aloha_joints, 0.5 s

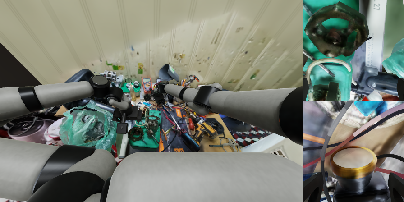R joints -47 -9 -50 -38 -49 10 -60, 629 14 60, 20 1 -98, 88 43 19, 66. L joints 45 118 67 -140 -1 -42 -68, 348 175 187, 2 1 -100, 2 100 1, 89. Torso joints 520. Base. Camera 68 58 631, 70 0 -72, 0 -100 0
[0.779, 2.064, 1.175, -2.443, -0.015, -0.737, -1.186, 0.99, -0.813, -0.152, -0.877, -0.656, -0.849, 0.168, -1.040, 0.73, 0.520, 0.000, 0.000, 0.000]

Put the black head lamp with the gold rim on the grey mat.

[0.779, 2.064, 1.175, -2.443, -0.015, -0.737, -1.186, 0.99, -0.606, -0.300, -0.361, -0.617, -1.473, 0.006, -1.064, 0.74, 0.520, 0.000, 0.000, 0.000]
